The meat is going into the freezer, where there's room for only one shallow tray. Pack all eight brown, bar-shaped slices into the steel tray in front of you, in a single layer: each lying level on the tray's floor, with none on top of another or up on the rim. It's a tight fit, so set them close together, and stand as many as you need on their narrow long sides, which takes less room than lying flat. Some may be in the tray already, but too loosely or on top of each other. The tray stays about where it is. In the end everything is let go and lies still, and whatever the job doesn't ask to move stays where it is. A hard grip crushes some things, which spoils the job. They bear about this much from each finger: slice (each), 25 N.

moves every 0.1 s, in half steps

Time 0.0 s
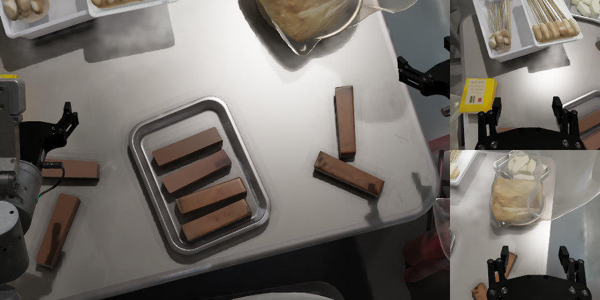C576 R569745345466557575591502540070e574740226 L432747324498559581600502501070e425737200

L514510511498500502500
L526518524495502503500
L542526535493504505500
L547530542493504507500
L554532544493506505500e507502555
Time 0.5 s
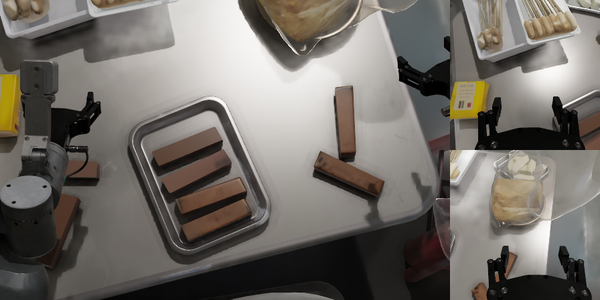C576 R569745345466557575591502540069e574740226 L440753331497563577600506498070e428738208

L535520529495504503500e495498536
L533520527495506505500
L540530535492510509500
L551536539490512508500
L533520527495508505500
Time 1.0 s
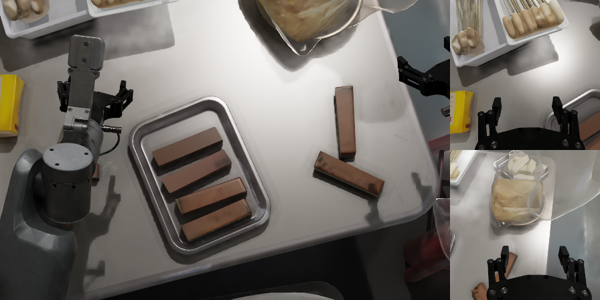C576 R569745345466557575591502540069e574740226 L450760339499568573599511491070e428737219

L534524523491514506500e479484543
L542536527486522509500e468474559
L529530526489518512500
L527528520489522512500
L532536513485530511500
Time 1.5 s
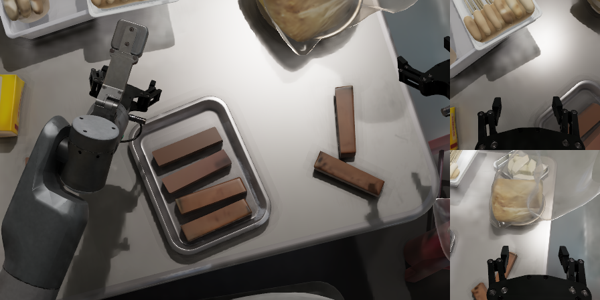C576 R569745345466557575591502540069e574740226 L460769343508576564594515470070e422732231

L516532509483534513500
L507526505485534513500e439436559
L496522501487532514500e438430555
L489522494487534514500
L484518489485534513471
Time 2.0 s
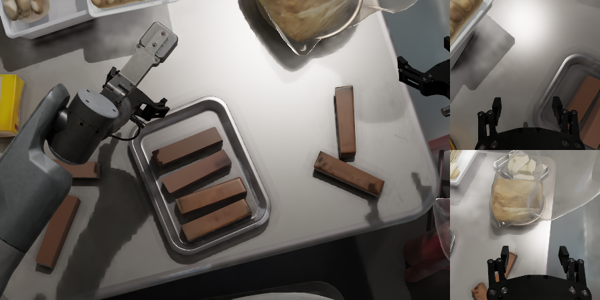C576 R569745345466557575591502540069e574740226 L464777341519586547578516440065e409717244

L478516485485534513471
L475514485487534512481
L469514482488534510500
L462514476488534510500
L458514473488534510500
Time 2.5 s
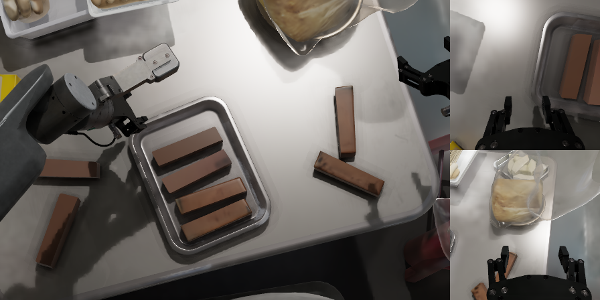C576 R569745345466557575591502540069e574740226 L459782334525593528553512416041e402703250

L453514468488534510500
L448514465488536510500
L440516463490534508500
L436516463491532506500
L454510474493520505500
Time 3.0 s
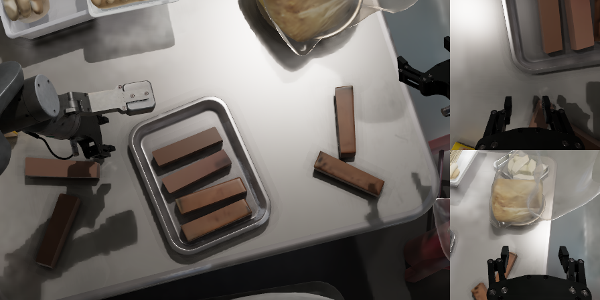C576 R569745345466557575591502540069e574740226 L447786324526596511524505403041e398694250

L453508478495516503500
L449510469495524503500
L437514467495522503500
L465508483498510502500
L468506487498506502500
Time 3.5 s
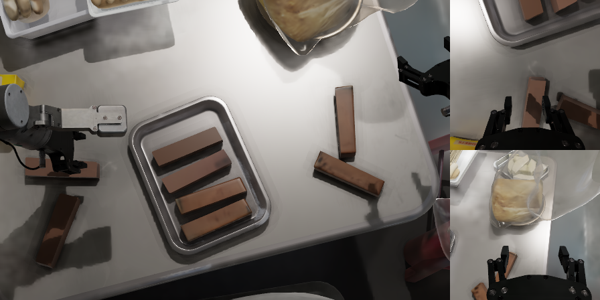C576 R569745345466557575591502540069e574740226 L438788318526597504508502400041e394692248

L470506486498510500500
L464506485498510502500
L472506488498508502500
L477504491500506500500
L481504492
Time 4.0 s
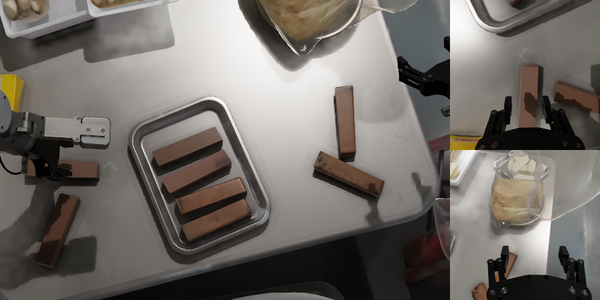C576 R569745345466557575591502540069e574740226 L432789315526597501500501400041e393691246

L484504491500504500500
L485504491
L484506491498504502500e498488502
L484506491e497488504
L490500500
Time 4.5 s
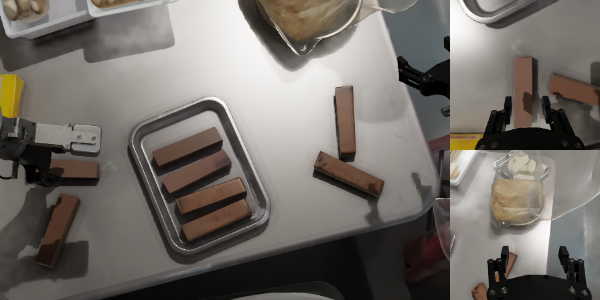C576 R569745345466557575591502540069e574740226 L429790313526597499497500400041e392690246

L496500501
hold
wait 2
L498510502
L499522504
L504540503
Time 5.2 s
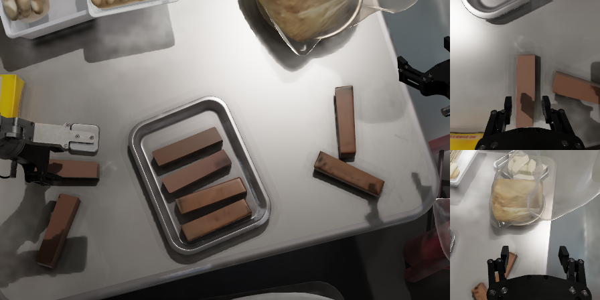C576 R569745345466557575591502540069e574740226 L428792314526597500498500400041e393691247

L506552501
L504548499498502500476
L505536497498502500476
L503518496500500500485
L503508496
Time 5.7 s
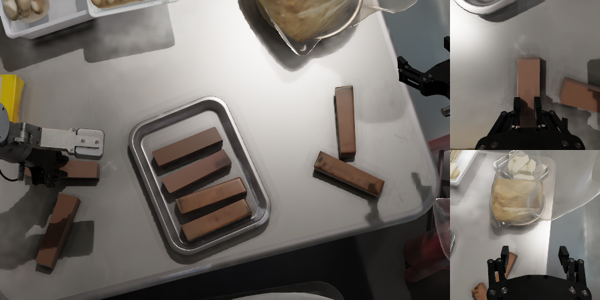C576 R569745345466557575591502540069e574740226 L428800315526597500497500400018e396694249

L511490496
L517476495
L537454499
L553438500
L546448503
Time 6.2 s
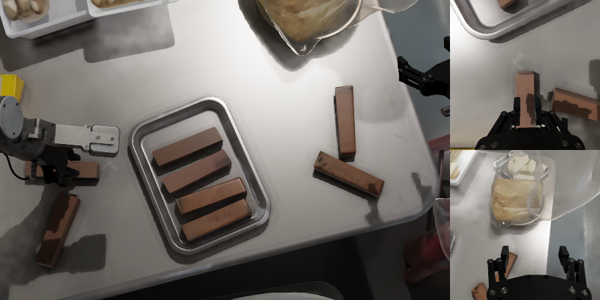C576 R569745345466557575591502540069e574740226 L436792314526597499497500400018e395691248

L528468502
L512486500
L506494501
hold
hold
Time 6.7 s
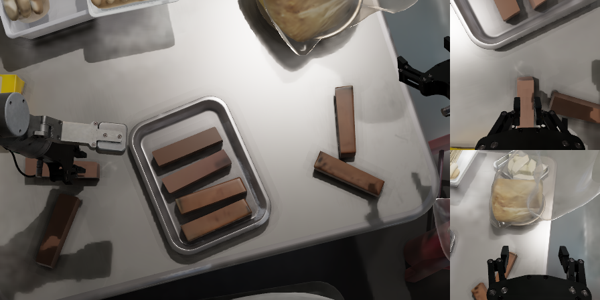C576 R569745345466557575591502540069e574740226 L438789314526597499497500400018e394690248

L494504501500500500523
L484510501500502500523
L465522501500500500515
L451532500
L453540499
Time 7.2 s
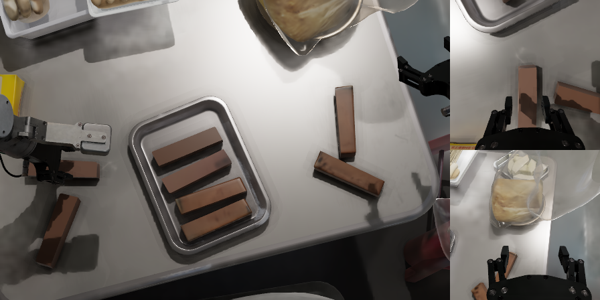C576 R569745345466557575591502540069e574740226 L431793315526597500497501400040e394692248

L464544497
L485548495
L497548495
L503532496498502500477
L503516496498502500477
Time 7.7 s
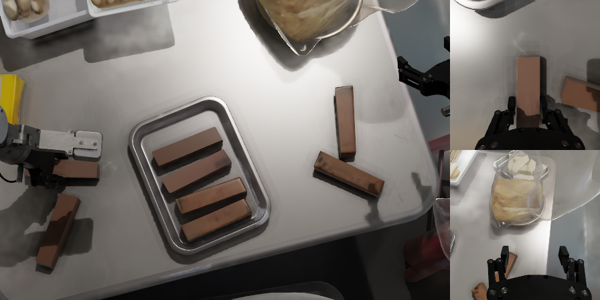C576 R569745345466557575591502540069e574740226 L427802315526597499497500400028e397695249

L500506498500500500485
L502504498500500500495
L509490496
L517476495
L537454499
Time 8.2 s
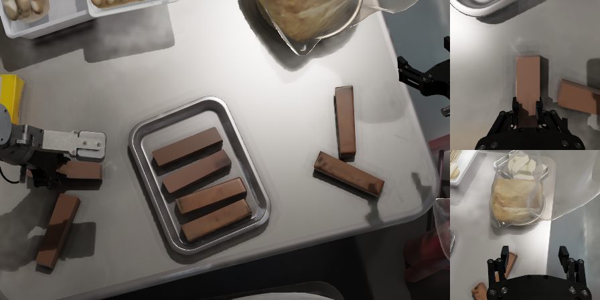C576 R569745345466557575591502540069e574740226 L429799314526597499497499400022e396694249

L553438500500502500506
L546448503
L530468504
L512486500
L506494501
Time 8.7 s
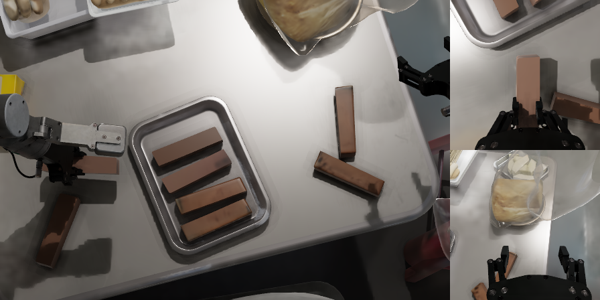C576 R569745345466557575591502540069e575740226 L437791314526597499496500400021e395691249

hold
hold
R499510494496494497500 L518498510500494500500
R496522489493490493500 L537496520500488500500
R495536483490484488470 L560494526500484498500
R492544478486480487470 L567496530500482498500
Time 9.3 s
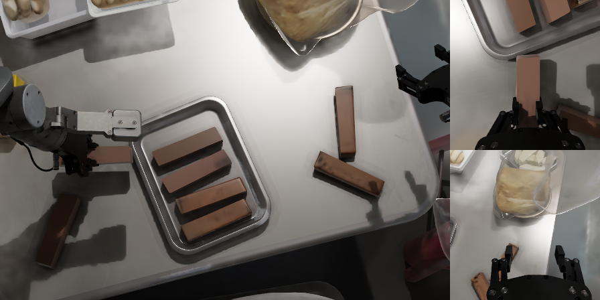C576 R568749342462562568588500548052e580739226 L444790318526597501507499400021e398692252

R496544479486482487480e562482494 L568496528500484498500
R493550474485478483500e573476494 L566500528500484500500
R495564466482472480500 L564504529500484500500
R491566464480470480500 L564504527500484498500
R493566466480470480500 L560506526500484498500
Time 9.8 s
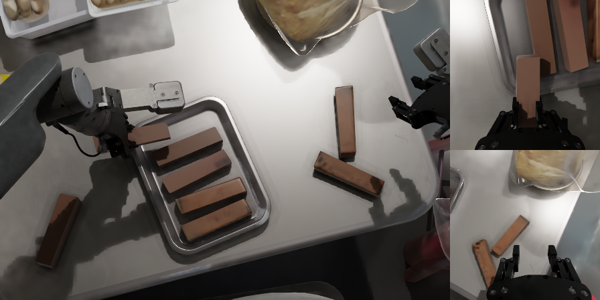C576 R566764335460577549574496567040e596733227 L460790326525597506523500403021e406696258

R490564467482470480500e569460520 L560506524500484500500
R492562468482470478500e570456526 L562506525500484500500
R502538480489482485500 L540504514500492498500
R499532484490484490500 L533504511500494500500
R494538480488482487500 L532504515500490500500
